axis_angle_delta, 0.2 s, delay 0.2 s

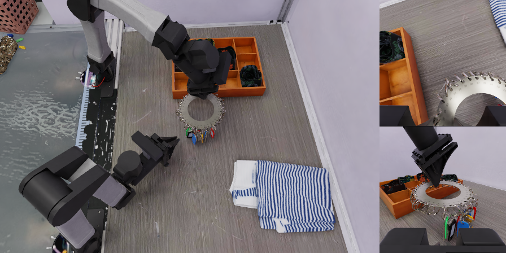R 267 -21 65, 71 70 -7, 70 -72 0, 9. L 371 124 113, 55 -8 -83, -31 -95 -11, 28. Camera 291 -361 832, 3 45 -89, 100 -7 0

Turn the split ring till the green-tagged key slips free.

right position: -0.1 -0.1 -0.7; rotation: -0.80 0.60 0.00 1.7; gripper: 1.1
left position: -0.2 0.1 0.1; rotation: -0.17 0.98 0.13 0.7; gripper: 0.0
